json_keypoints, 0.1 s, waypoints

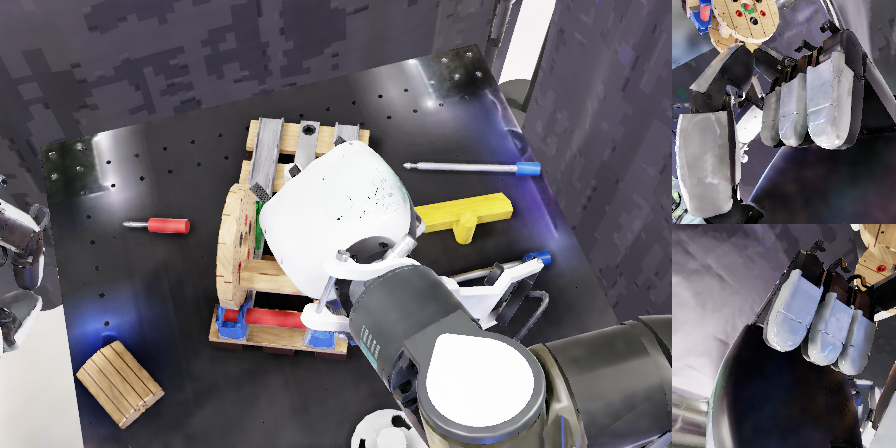R 420 -5 147, 12 24 -96, -97 -16 -16, 0, tips 34 82 66, 33 57 71, 25 75 6, 39 75 -6, 52 74 -22. L 456 212 182, 0 -64 -77, 91 -32 27, 0, tips 24 -80 64, 23 -53 66, 23 -72 9, 39 -70 -3, 56 -67 -12. Camera 171 74 698, 47 -14 -87, -29 -96 0
{"right": {"points": [406.0, -34.0, 262.1, 429.6, -3.2, 148.2, 410.1, -6.4, 145.0], "thumb": [33.6, 81.6, 65.9], "index": [33.0, 56.6, 70.6], "middle": [24.6, 74.8, 6.2], "ring": [39.4, 75.1, -6.1], "little": [52.2, 74.2, -22.3]}, "left": {"points": [455.7, 289.2, 274.4, 464.9, 208.9, 185.1, 446.8, 215.3, 179.7], "thumb": [23.6, -79.9, 63.6], "index": [22.5, -52.9, 65.9], "middle": [22.7, -72.2, 8.8], "ring": [39.3, -70.5, -3.2], "little": [55.8, -67.1, -12.2]}}

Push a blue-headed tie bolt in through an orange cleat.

{"right": {"points": [413.5, -77.7, 272.2, 427.2, -42.3, 157.9, 408.8, -49.6, 155.2]}, "left": {"points": [455.1, 289.9, 273.6, 465.0, 209.2, 184.8, 446.8, 215.4, 179.4], "thumb": [23.7, -79.8, 63.5], "index": [22.5, -52.8, 66.0], "middle": [22.8, -72.2, 8.8]}}
